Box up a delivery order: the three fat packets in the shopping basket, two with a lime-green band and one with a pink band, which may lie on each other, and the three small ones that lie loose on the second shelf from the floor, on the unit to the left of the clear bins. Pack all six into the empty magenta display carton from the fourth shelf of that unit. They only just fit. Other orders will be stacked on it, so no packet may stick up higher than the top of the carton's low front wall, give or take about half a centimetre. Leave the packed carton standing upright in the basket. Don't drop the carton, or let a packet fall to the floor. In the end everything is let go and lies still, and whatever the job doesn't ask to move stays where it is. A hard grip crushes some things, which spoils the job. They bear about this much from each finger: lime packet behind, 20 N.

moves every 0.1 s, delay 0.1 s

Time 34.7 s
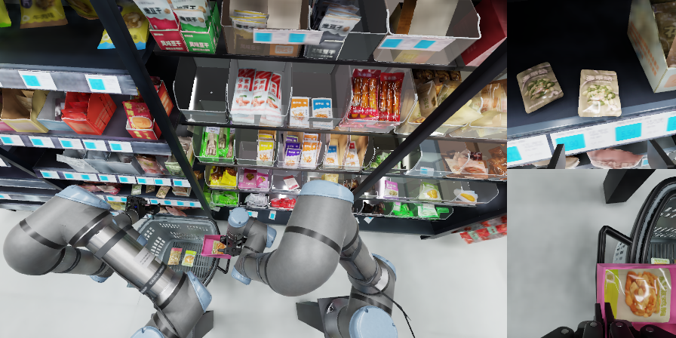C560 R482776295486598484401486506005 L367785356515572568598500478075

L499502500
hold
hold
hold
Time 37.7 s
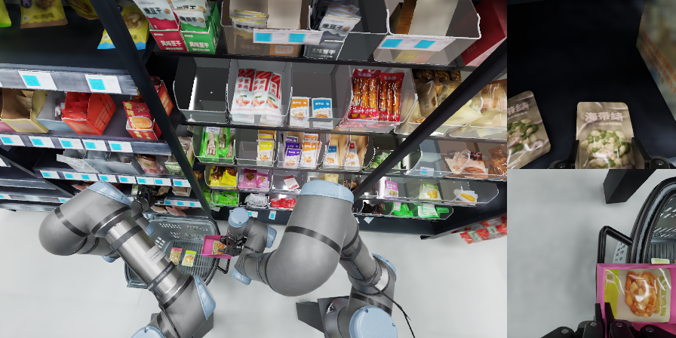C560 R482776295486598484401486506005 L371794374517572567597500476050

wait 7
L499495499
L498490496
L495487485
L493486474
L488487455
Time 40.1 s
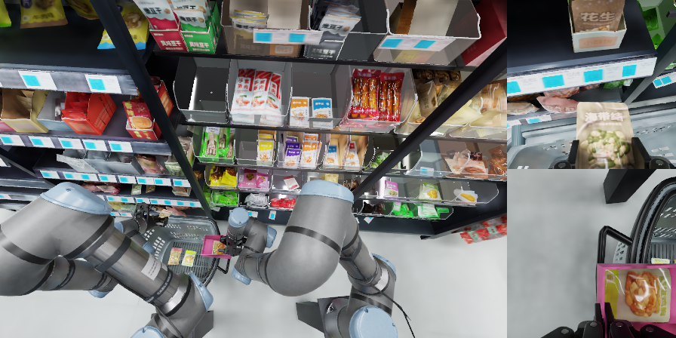C560 R482776295486598484401486506005 L396769326516589543598491481050

L593457444474497500490
L595462444474497500490
L597466445474497499490
L600475447475497499490
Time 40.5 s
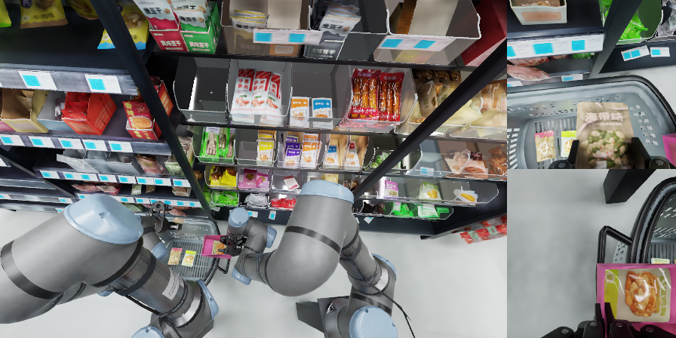C560 R482776295486598484401486506005 L419758314516596523598487485050

L603482448475497499490
L597491453477497500490
L590497458479497500490
L570512467483498500490
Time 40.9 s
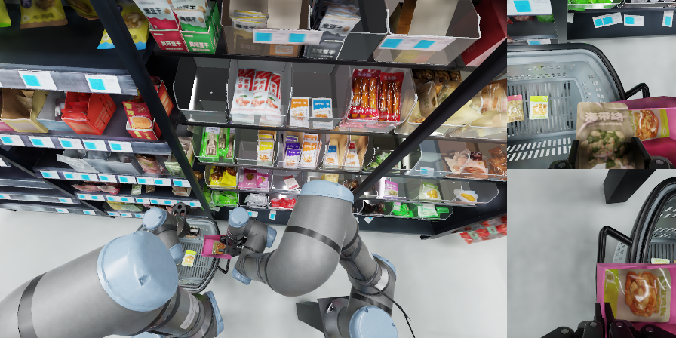C560 R482776295486598484401486506005 L443755302517598504598483490050

L552525476487498501490
L530538486491499500490
L513547492494499500490
L503544497497500500490
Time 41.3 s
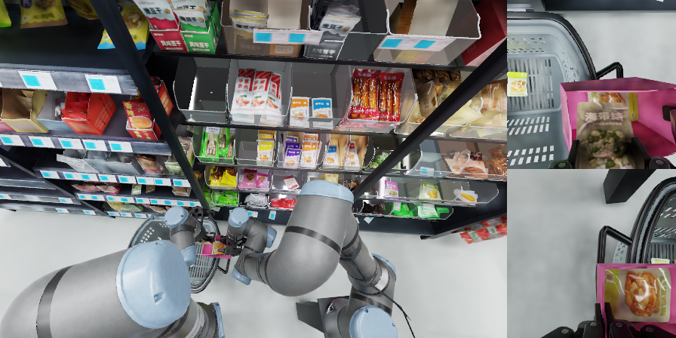C560 R482776295486598484401486506005 L455761297517598494598483493050

L498539499
L497527500
L497518500
L498510500500500500514
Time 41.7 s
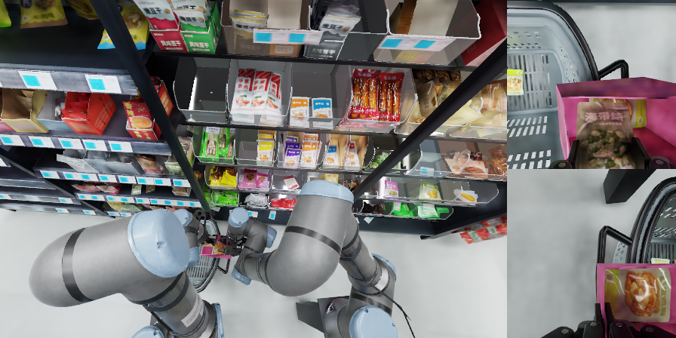C560 R482776295486598484401486506005 L455769297517598493598482494050

L499505500500499500509
L499503500500499500509
L499502500500499500509
L500501499499500500509
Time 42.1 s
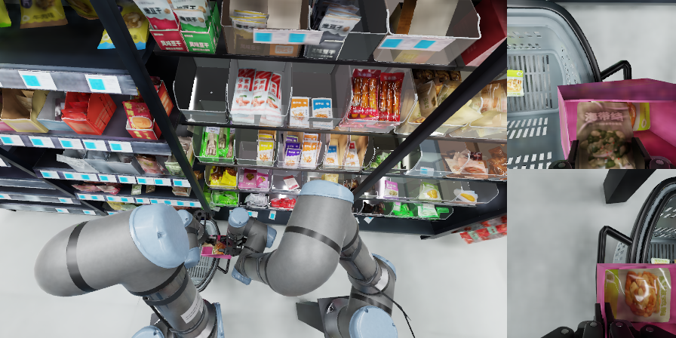C560 R482776295486598484401486506005 L454770297517598493598483494061

hold
hold
hold
hold
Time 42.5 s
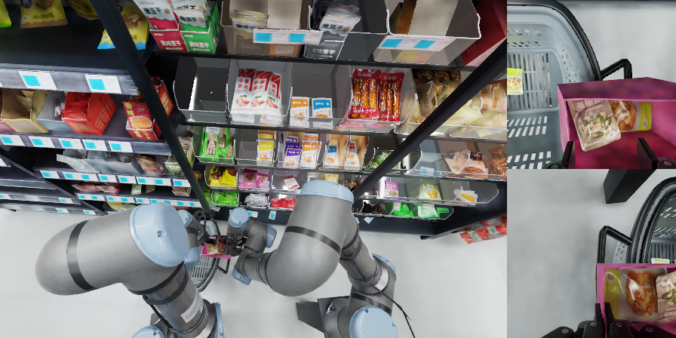C560 R482776295486598484401486506005 L454771296517598492598482494059

hold
hold
hold
hold
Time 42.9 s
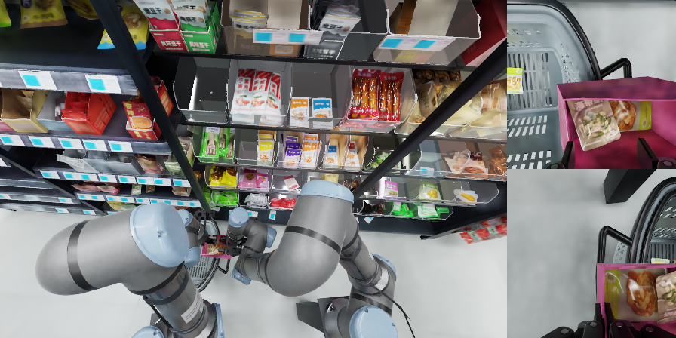C560 R482776295486598484401486506005 L454770297517598492598483494059

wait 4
L499494500
R500500501 L499488501
L497475501500498500500
L495464502
L488466503499490501529
L482472504498484502529
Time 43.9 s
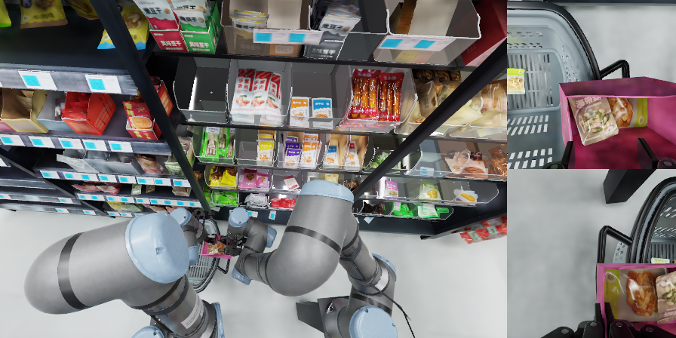C560 R482776295486598484401486506005 L453764297517598493598483495059

L475488504497474502529
L469502505496467503529
L460516506495457504519
L452526506494448505500
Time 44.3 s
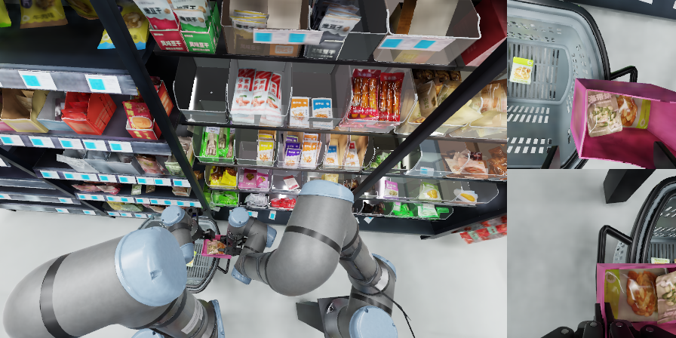C560 R482776295486598484401486506005 L447761299516598494597485517088

R500497500498500496496 L446533506493441505500
R501494500497500492496 L442537506492436505500
R501489501493500485496 L440538507492434505500
R500482502491500479496 L439539508492433505500
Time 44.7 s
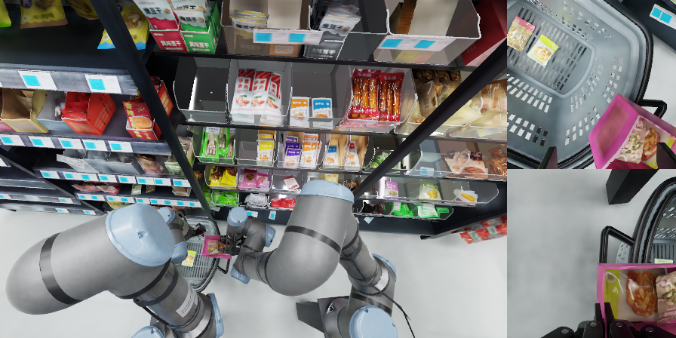C560 R482776295490598482401491506005 L434769300515599496578491562088

R500478503489501473496 L438540508492432506500
R501475503488501470496 L438541507492432506500
R501476503489501473496 L441545507492432506500
R501479502491501476496 L444549507492432506500
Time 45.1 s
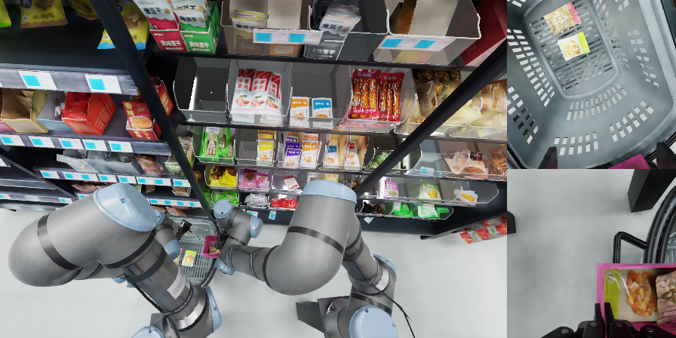C560 R482771296511596473401514506005 L419779302512599497532499595088

R501486501493500483496 L450558506492432507500
R500491500496500490496 L454565506492432508500
R500495500498500494496 L462577505492432510500
R500497500 L468587505492433511500
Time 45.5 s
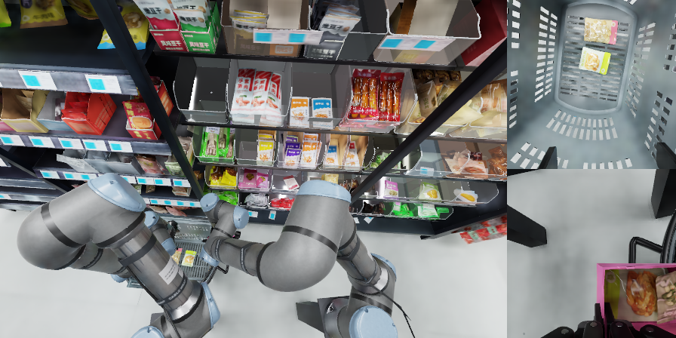C560 R482768296524592468404527506005 L407792304508600496476506597088

R500502499501500502496 L477597504491434512500
R500505499503500507496 L483604504491436512500
R499511498506500515496 L489609503491437512500
R499515498509499522496 L493612503491439512500
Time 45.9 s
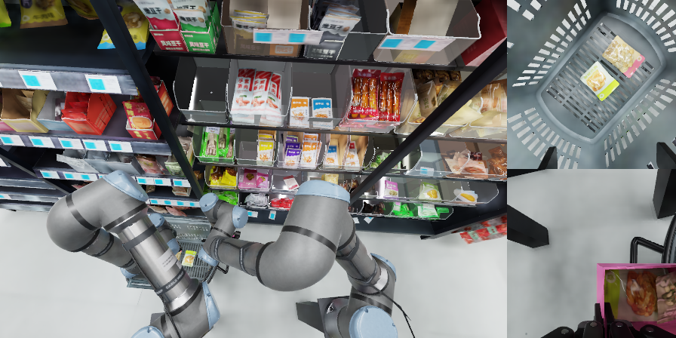C560 R482769296522593469403525506005 L401816306501600491428507569088

R498518497511499528496 L496614502492444512500
R498520497513499531496 L497614501492450511500
R499517497512499528496 L499615500494462508500
R499513498510499525496 L500615499496473506500
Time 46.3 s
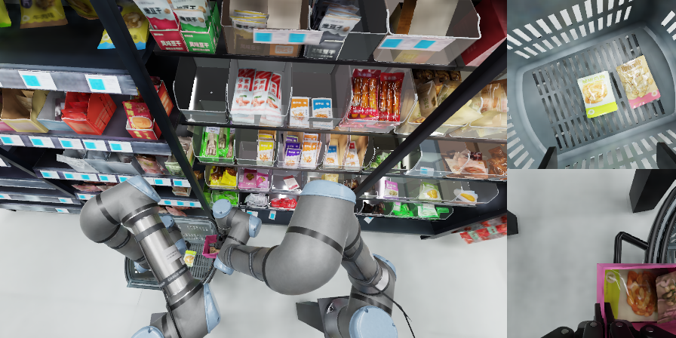C560 R482774296500597478400502506005 L399843307498599484405503530088

R500508498507499517496 L501607498497483503500
R501505499504500511496 L502600497498491502500
R501503499502500506496 L502580497499495501500
R501501499501500503496 L502562497
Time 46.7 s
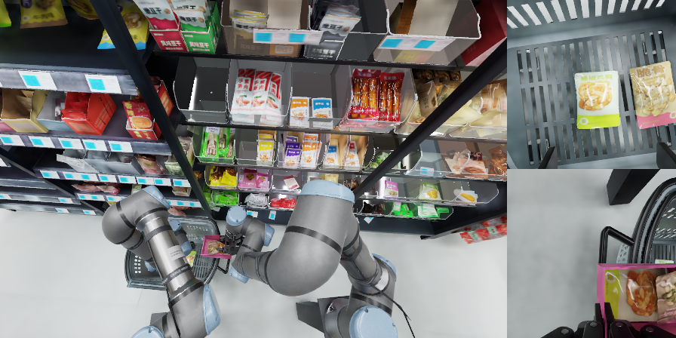C560 R481776295487598483401488506005 L399868307497598481401500516088

L502540497
L502524497
L502513497
L502507497
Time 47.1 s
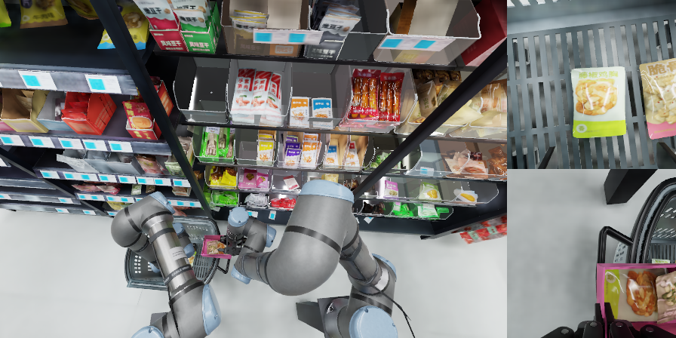C560 R482776295486598483401487506005 L399877307497598482401500516088

L501504498
L501502498
hold
hold
